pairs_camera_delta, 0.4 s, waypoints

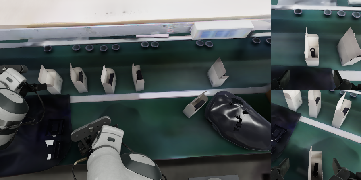R -147 165 634, -29 -13 95, 89 -41 21, 89. L -463 -18 742, -1 -14 99, 100 -6 1, 89. Camera 852, 0 -45 -89

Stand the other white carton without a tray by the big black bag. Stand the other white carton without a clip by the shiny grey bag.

R: position x=+0 y=-88 z=+28 rotation rx=-2.2 ry=+8.0 rz=+12.2 grip=-1 | L: position x=-12 y=-13 z=+34 rotation rx=+0.9 ry=-1.2 rz=+0.0
